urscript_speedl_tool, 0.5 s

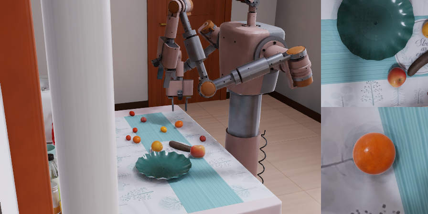R 104 762 2046, 1 99 -17, -100 0 -5, 64. L 10 447 1524, -14 99 8, -29 -12 95, 78. Camera 878, 0 35 94, 100 0 0

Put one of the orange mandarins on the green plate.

speedl(in_tool([-0.027, -0.006, 0.117, 0.00, 0.02, -0.01]), a=5) # right
rq_move(51) # right
speedl(in_tool([0.000, 0.000, 0.000, 0.00, 0.00, 0.00]), a=5) # left
rq_move(0) # left
